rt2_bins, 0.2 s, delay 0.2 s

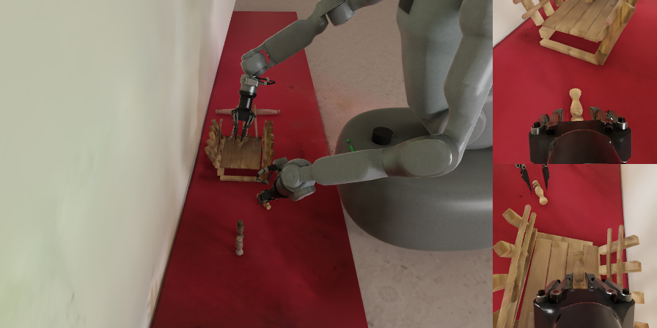R 556 -230 110, 19 45 -87, 97 7 24, 20. L 452 16 21, 30 -54 -79, -88 -47 -1, 43. Camera 485 1060 920, 2 -81 -58, -100 -3 0

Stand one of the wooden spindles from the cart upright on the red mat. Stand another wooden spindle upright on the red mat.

0 128 128 128 128 128 128 254 129 127 125 128 128 128 139
